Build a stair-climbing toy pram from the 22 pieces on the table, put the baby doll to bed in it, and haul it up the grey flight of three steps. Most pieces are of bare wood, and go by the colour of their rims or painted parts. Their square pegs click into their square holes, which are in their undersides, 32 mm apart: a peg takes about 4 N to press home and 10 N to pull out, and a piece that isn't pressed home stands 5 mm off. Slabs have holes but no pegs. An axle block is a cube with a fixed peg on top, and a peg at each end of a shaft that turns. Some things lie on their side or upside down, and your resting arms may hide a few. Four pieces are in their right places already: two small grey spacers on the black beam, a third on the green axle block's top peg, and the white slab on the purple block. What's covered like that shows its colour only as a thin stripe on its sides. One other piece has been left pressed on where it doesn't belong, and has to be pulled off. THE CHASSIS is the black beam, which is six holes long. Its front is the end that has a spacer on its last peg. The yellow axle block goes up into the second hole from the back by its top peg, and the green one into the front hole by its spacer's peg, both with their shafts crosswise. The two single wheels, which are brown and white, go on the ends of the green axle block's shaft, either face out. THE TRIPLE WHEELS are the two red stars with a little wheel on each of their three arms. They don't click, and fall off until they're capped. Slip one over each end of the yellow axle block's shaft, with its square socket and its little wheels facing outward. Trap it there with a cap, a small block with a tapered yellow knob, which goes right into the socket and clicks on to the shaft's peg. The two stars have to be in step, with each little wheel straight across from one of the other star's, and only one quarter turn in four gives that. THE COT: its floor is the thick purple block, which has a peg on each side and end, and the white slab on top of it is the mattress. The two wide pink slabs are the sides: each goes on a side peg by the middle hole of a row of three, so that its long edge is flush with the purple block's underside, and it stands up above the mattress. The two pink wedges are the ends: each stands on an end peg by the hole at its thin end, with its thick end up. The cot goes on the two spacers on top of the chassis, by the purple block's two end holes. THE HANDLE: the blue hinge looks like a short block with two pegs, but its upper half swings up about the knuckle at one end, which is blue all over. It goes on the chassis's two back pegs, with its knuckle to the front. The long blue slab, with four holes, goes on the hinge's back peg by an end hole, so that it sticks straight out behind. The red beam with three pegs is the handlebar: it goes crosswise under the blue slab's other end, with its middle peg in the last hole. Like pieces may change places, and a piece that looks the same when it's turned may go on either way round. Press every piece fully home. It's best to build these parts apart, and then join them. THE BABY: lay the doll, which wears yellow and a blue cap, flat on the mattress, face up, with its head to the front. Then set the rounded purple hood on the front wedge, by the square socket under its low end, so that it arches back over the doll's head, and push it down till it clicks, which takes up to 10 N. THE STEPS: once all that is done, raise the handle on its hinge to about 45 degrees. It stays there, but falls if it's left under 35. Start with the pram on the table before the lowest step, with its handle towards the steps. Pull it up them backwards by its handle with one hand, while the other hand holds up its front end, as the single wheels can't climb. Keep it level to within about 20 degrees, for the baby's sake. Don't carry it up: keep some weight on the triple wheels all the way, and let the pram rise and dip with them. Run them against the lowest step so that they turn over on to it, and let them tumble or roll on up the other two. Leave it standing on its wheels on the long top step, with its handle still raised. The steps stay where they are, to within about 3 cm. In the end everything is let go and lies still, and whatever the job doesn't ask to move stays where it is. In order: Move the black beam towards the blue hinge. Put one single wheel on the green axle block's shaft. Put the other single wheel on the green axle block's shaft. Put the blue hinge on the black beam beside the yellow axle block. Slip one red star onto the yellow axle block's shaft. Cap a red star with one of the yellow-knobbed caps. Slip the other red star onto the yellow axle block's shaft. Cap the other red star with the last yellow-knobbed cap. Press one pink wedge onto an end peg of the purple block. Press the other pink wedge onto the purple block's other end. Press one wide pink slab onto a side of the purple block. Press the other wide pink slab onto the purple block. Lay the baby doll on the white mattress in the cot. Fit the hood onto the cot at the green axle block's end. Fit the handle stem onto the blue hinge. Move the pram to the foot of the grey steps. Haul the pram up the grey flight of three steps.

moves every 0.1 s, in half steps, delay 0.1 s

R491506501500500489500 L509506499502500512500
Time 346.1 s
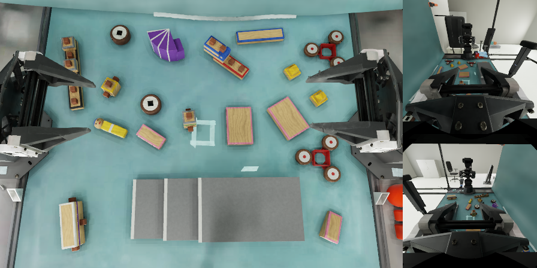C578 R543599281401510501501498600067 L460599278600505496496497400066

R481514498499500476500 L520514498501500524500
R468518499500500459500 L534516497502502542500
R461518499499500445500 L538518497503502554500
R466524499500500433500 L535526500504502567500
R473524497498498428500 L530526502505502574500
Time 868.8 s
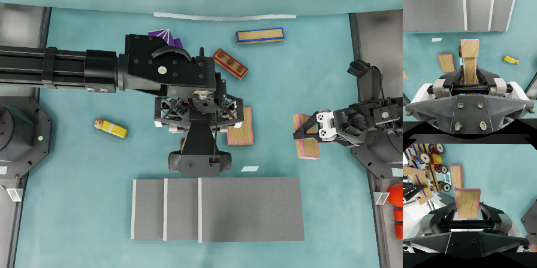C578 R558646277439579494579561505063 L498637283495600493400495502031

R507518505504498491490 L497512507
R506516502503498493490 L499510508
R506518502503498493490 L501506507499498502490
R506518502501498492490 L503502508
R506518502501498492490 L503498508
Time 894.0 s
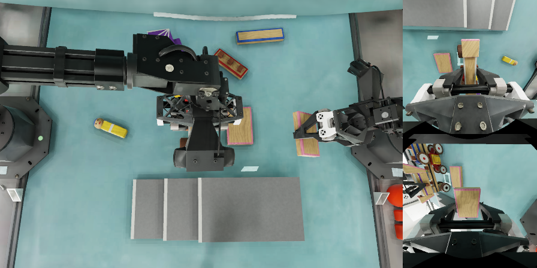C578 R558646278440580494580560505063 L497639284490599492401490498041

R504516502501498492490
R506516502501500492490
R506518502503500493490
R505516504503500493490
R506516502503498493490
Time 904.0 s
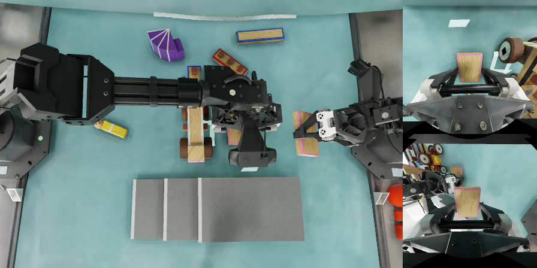C578 R558646278439579494579561504063 L525667291500600499400500499066

R506518502503496493490 L502498505
R506518502501498492490 L503498503
R506516502501498492490 L502498505
R507518505504498491490 L502498505
R507518505504500491490 L503498503
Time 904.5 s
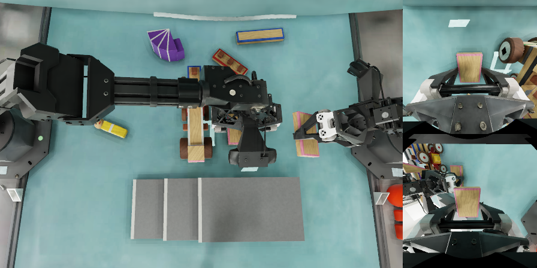C578 R558646277440579493579561505063 L525667291500600499400500499066

R507518505503500493490 L502498505
R506516502503498493490 L502498505
R506518502503498493490 L502500505
R506516502503498493490 L502498505
R506518501502498490490 L502498505
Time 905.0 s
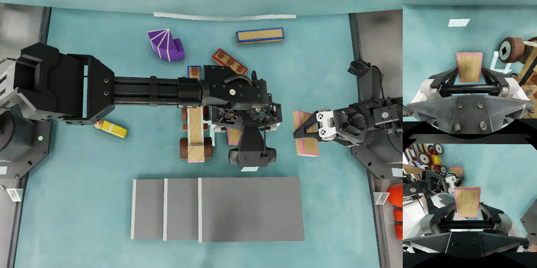C578 R558646278440579494579561504063 L525667291500600499400500499066

R506518501501498492490 L501496503
R506516502501498492490 L503496503
R506516502503498493490 L503496503
R505516504503498493490
R506518502503498493490
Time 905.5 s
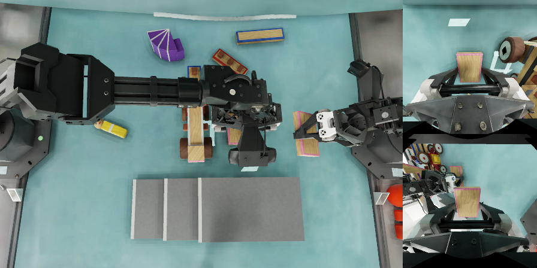C578 R558646278440580494579561504063 L525667291500600499400500499066

R505518504503498493490 L501498503500500500460
R505518504503498493490 L501498503500500500460
R506518502501498492490 L503496503500500500460
R507518503503500493490 L504496502500500500460
R507518505504500491490 L504496502500500500460
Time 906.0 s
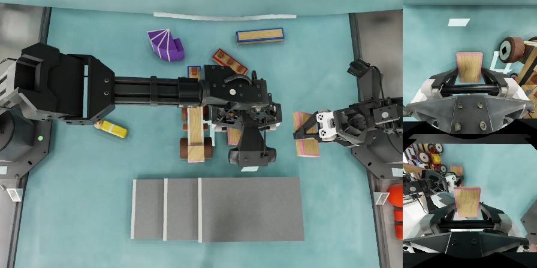C578 R558646278440579494579561505063 L525667291500600499400500499063

R507518505504498491490 L503498503
R506518501501498492490 L504494502
R506518502503498493490 L503498503
R506516502503498493490 L504496502
R506518502503498493490 L503496503
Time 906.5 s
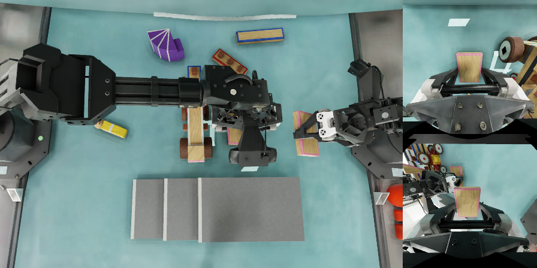C578 R558646278440579494579561504063 L525667291499600499400499499063

R506518502503498493490 L504496502
R506516502503498493490 L503496503
R506518502501498492490 L504496502
R506518501501498492490 L504496502
R507518503503498493490 L504496502
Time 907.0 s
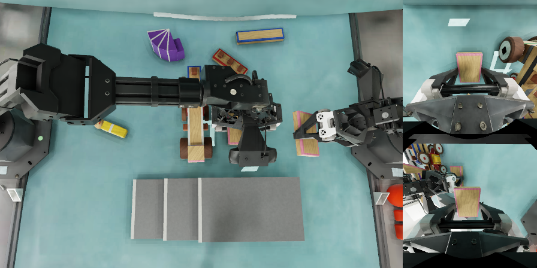C578 R558646277439579494579561504063 L525667291499600499400499499063

R506518502504498491490 L504496502
R507518505503500493490 L503496503
R506518502501498492490 L504496502
R506518502501498492490 L504496502
R507518505503498493490 L503498503
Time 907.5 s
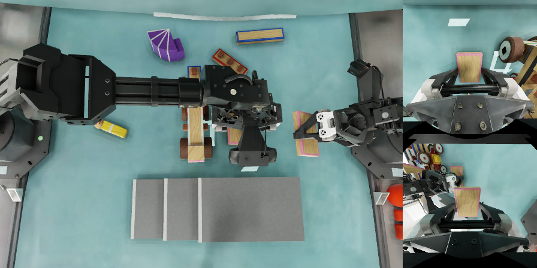C578 R558646277439579494579561505063 L525667291499600499400499499063

R507518505504500491490 L503496503
R507518505504498491490 L503496503
R507518505503498493490 L504496502
R506518502503498493490 L502498505
R506518502503500493490 L504496502
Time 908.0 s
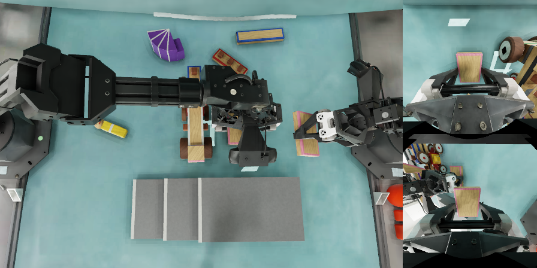C578 R558646278440579494579561505063 L525667291499600499400499499063

R506518502503498493490 L503496503
R506518501502498490490 L504496502
R506518501502498490490 L504496502
R506518502503496493490 L504472502
R506518502503498493490 L504450502
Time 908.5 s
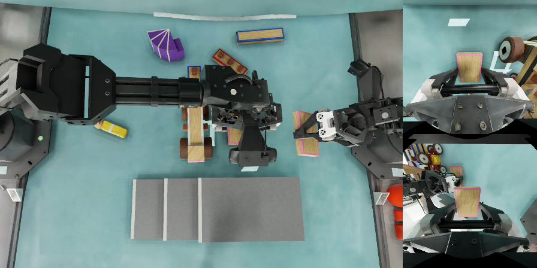C578 R558646278440580494580560504063 L525666291498600499400498499063

R506516502503498493490 L504404502501500494490
R505516504503498493490 L504370502500500489490
R506518502501498492490 L499330497500500478490
R507518503503498493490 L493310495502500470490
R507518505503500493490 L478310491501500466490
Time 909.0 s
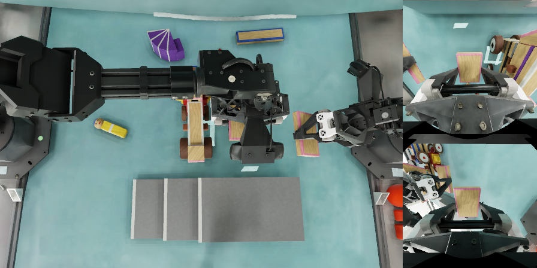C578 R558646277440579494579561505063 L524648291502600499400502499063

R505518504503500493490 L464320487500500463490
R505518504503498493490 L466348479500502454490
R506518502501498492490 L471376472497504446490
R507520503502498490490 L475418466496506442490
R507518503502500490490 L478446465496506442490
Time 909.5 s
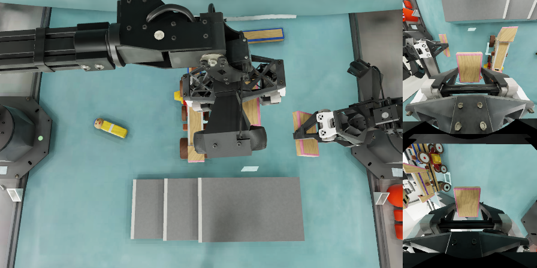C578 R558646277439579494579561505063 L518618290533595499405533500063

R484516506504500500490 L472462464496506442490
R461512505503500508490 L465466465497504440490
R427506508503500523490 L450470474497500440490
R402500511503502534490 L441472475499500441490
R388494513501504544490 L427476482498498443490
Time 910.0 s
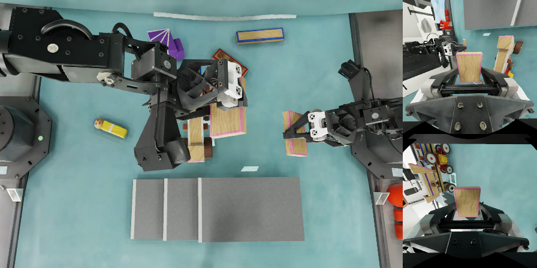C578 R547646278429570495570571504063 L510611285572569497431572501063

R383490513501502548490 L419482485498498443490
R393488511502498551490 L409488494500496444490
R403488513504500552490 L400494499500494444490
R419486516501500553490 L422524504501492451490
R432488517501502553490 L446554510501490457490
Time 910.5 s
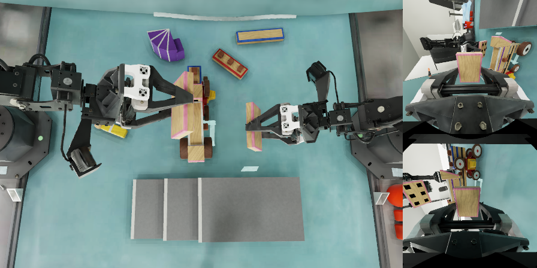C578 R526641280409540496540591502063 L493608285593536501464593501063

R451492518501502548490 L475586509501490468490
R465494516501502544490 L494604504502494475490
R477496512503502538490 L493612497502500481490
R485498511502502531490 L482608490502504481490
R477504508503502519490 L469592485499506482490
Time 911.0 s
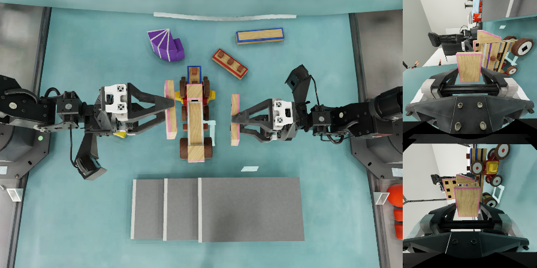C578 R517637283400505498505600500063 L488625288599513507487599502063

R469510506504500506490 L460578483497506486490
R475510507 L460562481496508490490
R491514507 L463550480495510491490
R499516506 L487532484495508496490
R500516504 L510522487496504498490
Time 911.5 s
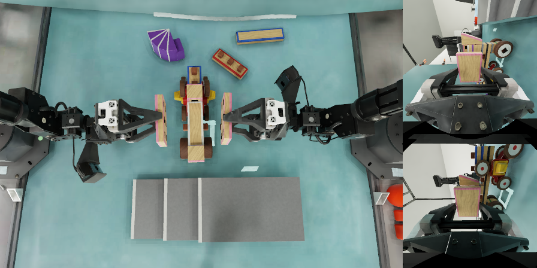C578 R513635284400498497498600500063 L483637286600502504498600502063

R500514504 L513514490
R500514504 L507510490
R502514505 L499510491
R502512505 L498510490
R502514505 L498508490
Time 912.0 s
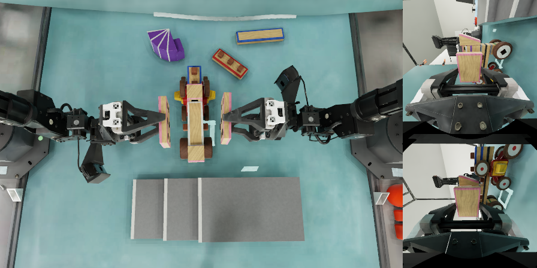C578 R513635284400498497498600500063 L485638286600501504499600502063

R502516505 L498508490
R503514503 L498508490
R502512505 L498508490
R500514504 L498508490
R502512505 L498508490
R501514507 L498508490
R502514505 L496510490
R503514503 L498508490
R497514501 L504510486497506503490
R491518501503500497490 L512512483495506502490
R487518495503496497490 L516514483495506502490
R484518491503496497490 L518514484495506502490
R486516492504496495490 L518514484495508502490
R487518490504496495490 L519514482495508502490
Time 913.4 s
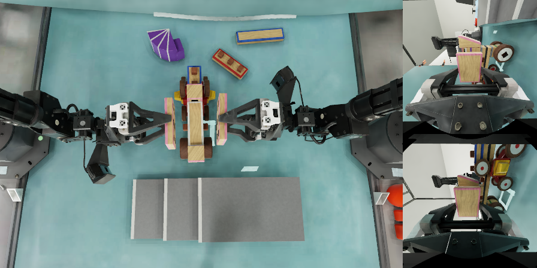C578 R510636283400498496498600500063 L488638285600501503499600501063

R486518487504494495490 L511512485497506503490
R486518487504494495490 L503512488497504503490
R491516492503496497490 L498512490497504503490
R496516494 L498508490
R500514496 L497510492
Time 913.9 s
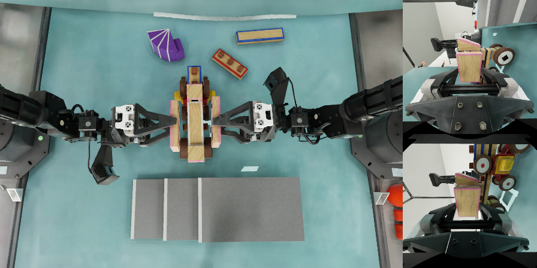C578 R507637282400499494498600501063 L490639284600501501499600501063

R502514496 L498510490
R502512496 L498508490
R502512496 L498510490
R502512496 L497510492
R502512496 L498510490
R501510498 L498508490
R502512496 L498508490
R502508496 L498508490
R502508496 L497510492
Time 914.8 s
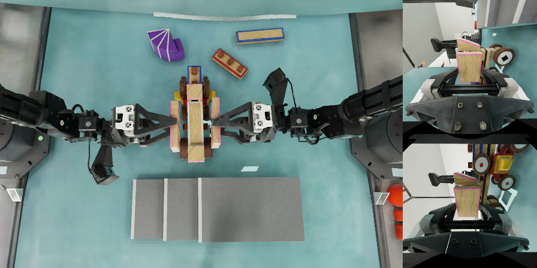C578 R507637282400499493499600501063 L490639284600501501499600500063

R501508498 L498506495
R500508500 L498506495
R500508500 L498506495
R500508500 L496504494
R500508500 L499504493
R503510499 L497504492
R502506501 L497504492
R502504501 L498506495
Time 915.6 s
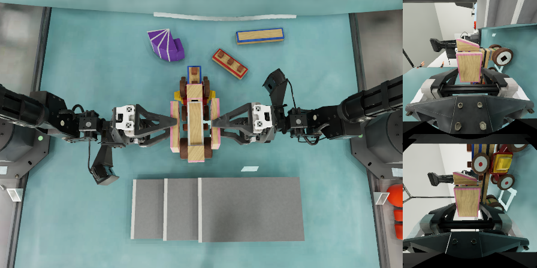C578 R507638281400499493499600501063 L490639284600502501498600500063

R503504499 L498504495
R500504500 L496506494
R502506501 L498504495
R502506501 L497504492
R500504500 L497506492
L496506494
R502504501 L496506494
L498506495
R498500499 L500504496
R496500498502498501490 L502504496497500501490
R495496496 L503502497
R493496497504498502490 L505502498
R496498500 L503500497
L502500496
L500502496
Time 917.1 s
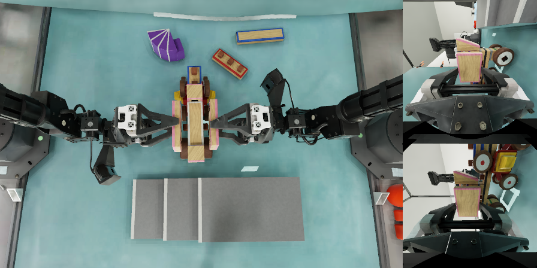C578 R506637281400498492498600501063 L491640284600502501498600500063

L500500496
L498500495
L499502497
hold
L500500496
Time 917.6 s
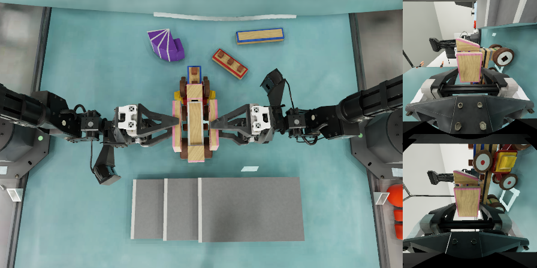C578 R506637280400499492499600502063 L491640284600502501498600500063

L500500496
L500500496
L498500495
L498502495
hold
L498500495
L498502495
R496496498 L501498498497500497490
R494492499500500504490 L503498497
R494494499 L502498496
L500502496
L499502497
L500504496
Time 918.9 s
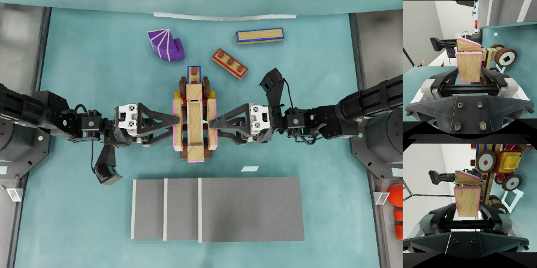C578 R505636280400497492497600503063 L492639284600501502499600500063

L498504495
L499502493
L501504494
L500502496
L500504496
L498504495
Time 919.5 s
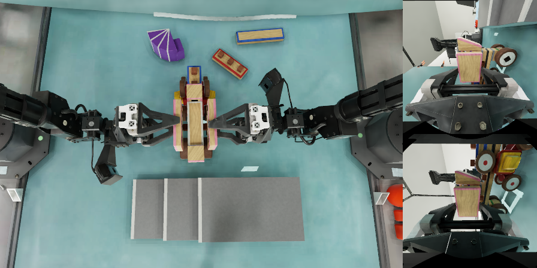C578 R505636280400497492496600503063 L492639284600501502499600500063

L498504495
L498504495
L498504495
L498504495
L498504495
L498504495500500500490
L499506493502502501490
R500500500 L501508494497502501490
R498498499 L503506493494502499490
R496498500 L505504493496502498490
L503504493503502499490
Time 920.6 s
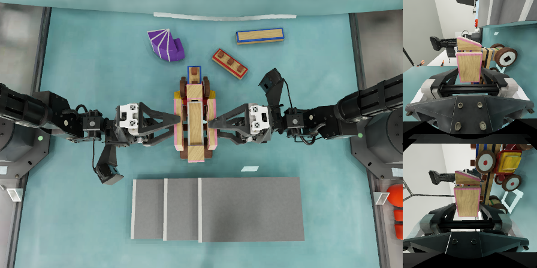C578 R505636280400497492496600503063 L492639285600501503499600499063

L502502494
L501504494498502499490
L500504496
L498504495
L498504495
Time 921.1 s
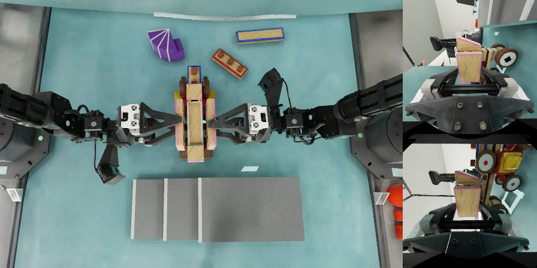C578 R505636281400497492497600503063 L493639285600500503500600500063

L498504495
L499504493
L498504495
L498504495
L501502494
L498504495
L499504493
L498504495
L499504493
L499504493
R498500499 L501504494
R496502500 L505502493
R494500499 L505504493
R494502499 L507504494
R492498499 L507500494
R490494498499500502490 L509496495
